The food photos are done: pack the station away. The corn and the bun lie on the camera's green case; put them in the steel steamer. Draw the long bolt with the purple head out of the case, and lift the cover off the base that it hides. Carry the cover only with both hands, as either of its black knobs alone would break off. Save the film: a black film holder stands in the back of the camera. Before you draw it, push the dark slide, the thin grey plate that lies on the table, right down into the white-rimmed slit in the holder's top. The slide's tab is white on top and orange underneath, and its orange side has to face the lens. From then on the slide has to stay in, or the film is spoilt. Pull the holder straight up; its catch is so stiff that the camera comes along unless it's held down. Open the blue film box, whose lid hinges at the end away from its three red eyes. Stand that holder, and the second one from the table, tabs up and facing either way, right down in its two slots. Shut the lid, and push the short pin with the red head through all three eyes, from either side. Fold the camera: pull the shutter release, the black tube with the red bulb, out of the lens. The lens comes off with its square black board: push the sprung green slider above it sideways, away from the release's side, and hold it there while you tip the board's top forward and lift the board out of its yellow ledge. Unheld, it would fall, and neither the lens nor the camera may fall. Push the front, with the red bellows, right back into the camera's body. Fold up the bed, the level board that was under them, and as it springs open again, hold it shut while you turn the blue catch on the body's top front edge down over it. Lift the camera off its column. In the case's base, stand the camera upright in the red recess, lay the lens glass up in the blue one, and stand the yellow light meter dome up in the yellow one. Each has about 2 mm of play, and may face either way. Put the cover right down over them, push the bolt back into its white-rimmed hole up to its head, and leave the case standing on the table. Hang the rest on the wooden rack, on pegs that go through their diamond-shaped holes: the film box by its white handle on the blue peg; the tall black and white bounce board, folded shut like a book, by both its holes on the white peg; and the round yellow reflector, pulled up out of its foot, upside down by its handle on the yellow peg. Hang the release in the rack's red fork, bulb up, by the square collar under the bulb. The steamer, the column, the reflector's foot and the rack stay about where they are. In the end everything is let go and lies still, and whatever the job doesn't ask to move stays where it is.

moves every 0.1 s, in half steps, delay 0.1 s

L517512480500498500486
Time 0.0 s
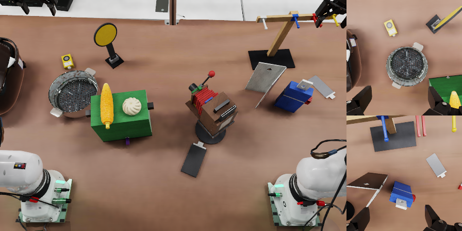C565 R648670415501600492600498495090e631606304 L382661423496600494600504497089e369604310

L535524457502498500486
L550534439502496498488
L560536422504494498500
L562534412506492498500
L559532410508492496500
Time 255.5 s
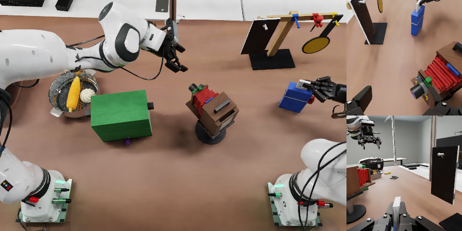C565 R643718385410510542542500591011e658613306 L516691394570571505507500400089e390608312

R503520520504496506490
R499520520504496504490
R497520520504496502490
R497520520504496502490
R497520520504496502490
R497520520504496502490
R504518516504496506490
R512518514504496510490
R518516509504498512490
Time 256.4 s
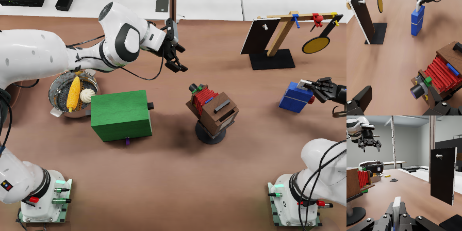C565 R644718385410507542542501591011e661614307 L516691394570571505507500400089e390608312

R524514507504498514490
R526512503504496516490
R526510503504496516490
R526508501504494516490
R524506499504494516490
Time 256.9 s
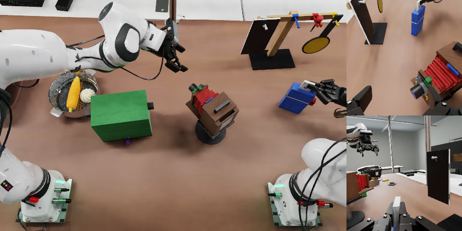C565 R648719384411502545545503589011e665616308 L516691394570571505507500400089e390608312

R516504502504492514490
R510504502504492510490e538530513
R502502504504490508490e532524511
R500502504504490506490
R500502506504490506525
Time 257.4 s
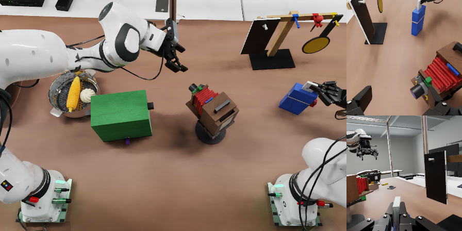C565 R651719383411498546546505589011e669619309 L516691394570571505507500400089e390608312

R500502508504490504525
R500502508504492504525
R502498510504496504515
R504494508
R504492504
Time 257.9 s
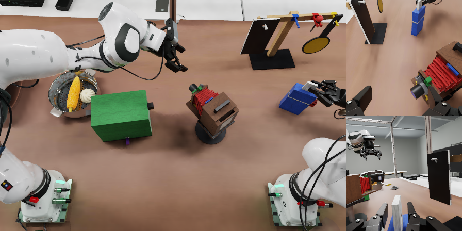C565 R651721384409496542542505591036e671621310 L516691394570571505507500400089e390608312

R504492500
R502494500
R500496498
R498496498
R496496500
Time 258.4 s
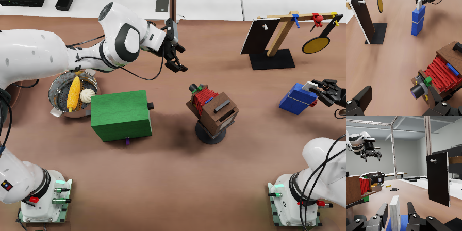C565 R652720385409495542542504591036e672622310 L516691394570571505507500400089e390608312

R496496500
R496496500
R496496498
R522498487
R545500477
R569504464
R585506462
R585526464494500490536
R579548470489498482536
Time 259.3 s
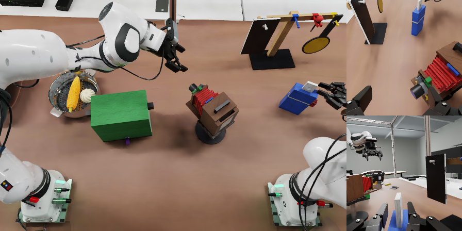C565 R660719379410497543543502590036e673621308 L516691394570571505507500400089e390608312

R559568480485496472536
R544584491481496465522
R532590495481498459510e488492498
R524588495479498457500e478484497
R514582498481498457500
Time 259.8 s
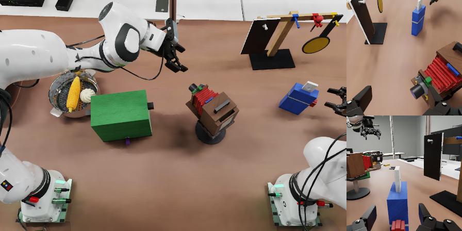C565 R670731375411518542543501590072e674621306 L516691394570571505507500400089e390608312

R504572496481500461500
R496560494483500466500
R484548496485500476500
R476538499490500484500
R474534501490500488500
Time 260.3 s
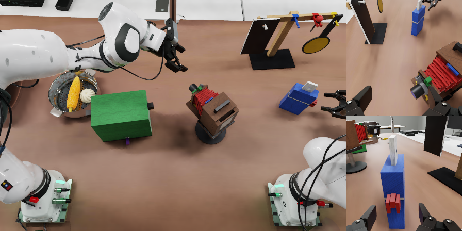C565 R672742376417540539542498591072e670619306 L516691394570571505507500400089e390608312

R478530501492502492500
R480526503494502492500
R482522505494504494500
R482522507496504494500e496496494
R482520507496504494500e496496494
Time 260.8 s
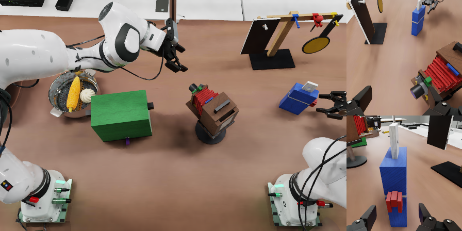C565 R669747376418545537541499591072e668618307 L516691394570571505507500400089e390608312

R486514506496504496500
R492510500496506498500
R498506498496506498500
R500506498496506498500
R498504500496506498500
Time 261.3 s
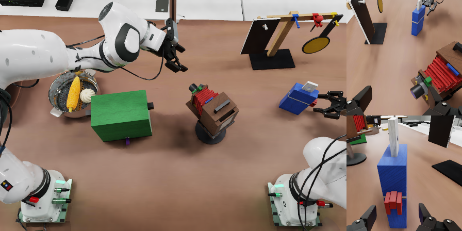C565 R667748377419546536540498592072e668618307 L516691394570571505507500400089e390608312

R498504500496506500500
R496502500
hold
R500498504
R500498506
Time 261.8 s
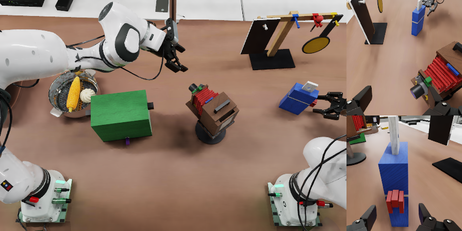C565 R667749376420547536541500591072e668618307 L516691394570571505507500400089e390608312

R500498506
R500500504
hold
hold
hold
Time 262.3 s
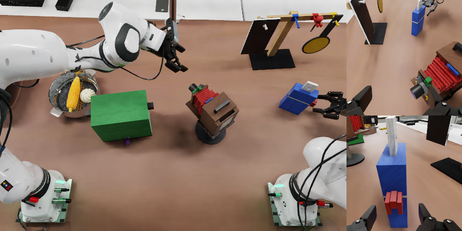C565 R667749377420547538543500590072e668617307 L516691394570571505507500400089e390608312

R486510504500502498500
R472518507500506498500
R470518505
R466518503
R472514505
R476512509
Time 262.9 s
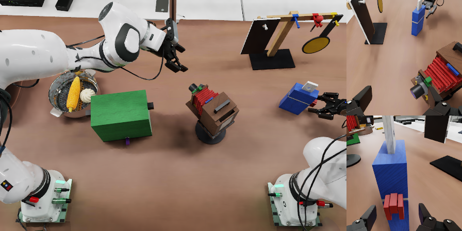C565 R663751378421547540546502589072e667617307 L516691394570571505507500400089e390608312

R478510509
R480510509504496498500
R480512509504496498500e506504500
R482512511504496498500e510506500
R484512508
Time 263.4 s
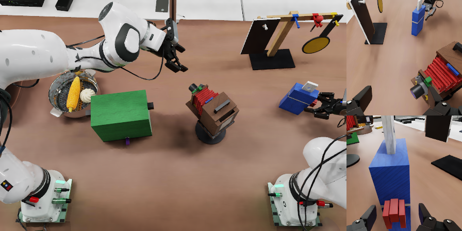C565 R659753380422548540546502589072e667617308 L516691394570571505507500400089e390608312

R490508506
R496508504
R500506502
R500506502
R500506504
R500506504
R500506504504498500460
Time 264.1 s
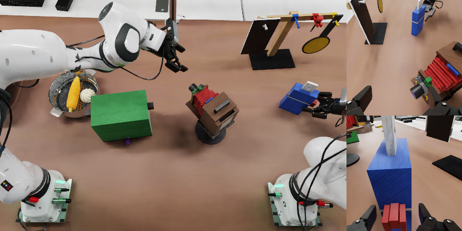C565 R658753380422548539546501589072e667617307 L516691394570571505507500400089e390608312

R500506504504498500460
R500506504504500500460
R502504504502500500460
R502504502502500500460
R502504502500500500460
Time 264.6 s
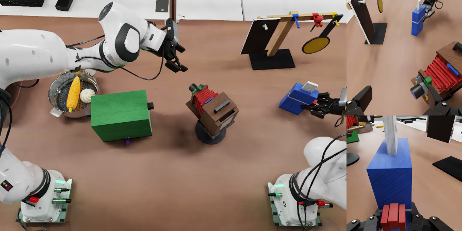C565 R658754380422548540545500589044e667617307 L516691394570571505507500400089e390608312

R502504502500500500460
R502504502
R502504502
R502504502
R502504502
R502504502
R502504502
R502504502
R502504502
R502504502
R502504502
R502504502
R502504502
R500482504
R498460504500498500490
R464428515500484498490
R433396526500470498490
R409394533498464498490
R399410527494464496490
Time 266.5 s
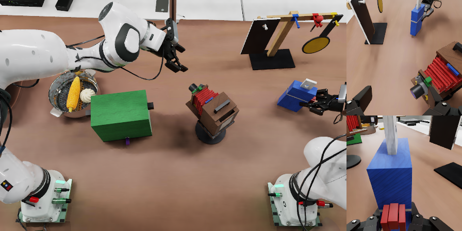C565 R653749384419546537540497592044e665616308 L516691394570571505507500400089e390608312

R401432521492468494490
R426452504492476496490
R432464502492480498490
R432470506492480498490
R422472512492480498490
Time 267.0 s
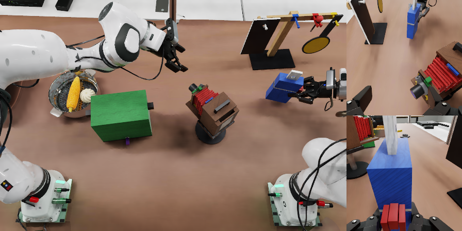C565 R636742390415548524525496597044e657613309 L516691394570571505507500400089e390608312

R436474512492484496490
R433476520492484496490
R429476526492484498490
R421474530494484498490
R435476528494486498490
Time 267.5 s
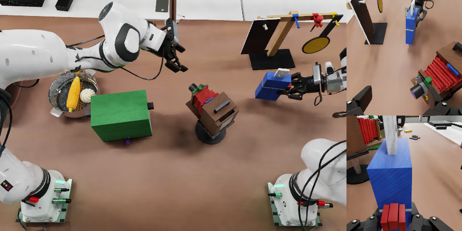C565 R622741393414549514515497599044e653613312 L516691394570571505507500400089e390608312

R431480532494488500490
R427482536494488502490
R419484540494486502490
R433486536494490502490
R429486538494488502490
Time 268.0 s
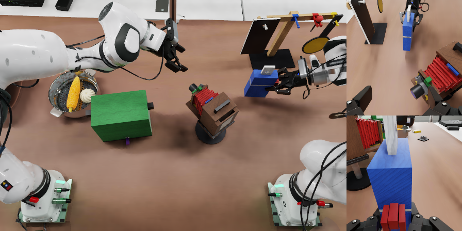C565 R609740397413550506505497600044e651614316 L516691394570571505507500400089e390608312

R425486538494486502490
R417486542494484502490
R433488536494486502490
R431494534494484502490
R429502532494480500490
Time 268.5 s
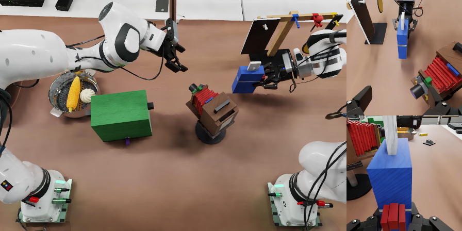C565 R594740403413548499497497600044e651618322 L516691394570571505507500400089e390608312

R423506534494476500490
R439504530494480498490
R443518530494478500490
R453528525494478500490
R459532523494476500490
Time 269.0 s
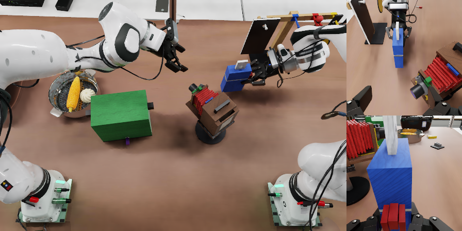C565 R582744407412547489486497599044e651624331 L516691394570571505507500400089e390608312

R465532521492478500490
R473524519492482498490
R486520514494488498490
R496514508494490496490
R502510502494492496490
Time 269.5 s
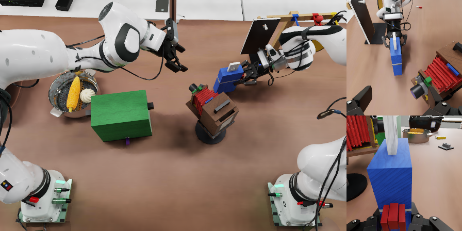C565 R575751411413545482478497597044e653633340 L516691394570571505507500400089e390608312

R504508500494492494490
R504504500496492494490
R502504500496492494490
R502506500496492494490
R502508500496494494490
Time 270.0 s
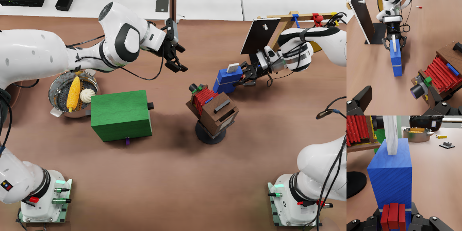C565 R575754411413544481477498597044e654636342 L516691394570571505507500400089e390608312

R504508500496494494490
R506508500496494494490
R506508500496494494490
R506508500496494494490
R506508500496494494490
R506508500496494494490
R506508500498494494490
